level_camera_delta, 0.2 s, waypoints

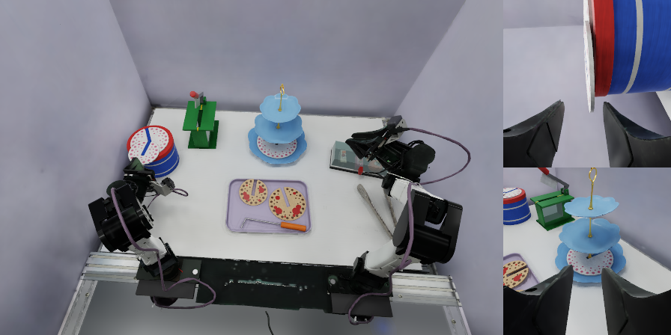R 334 647 561, -75 -12 65, 66 0 75, 31. L -394 775 541, 8 9 99, -2 100 -9, 43. Camera 921, 1 83 56, 100 -1 0

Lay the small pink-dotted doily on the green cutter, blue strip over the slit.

R500500500500500500501 L495503508502497498499
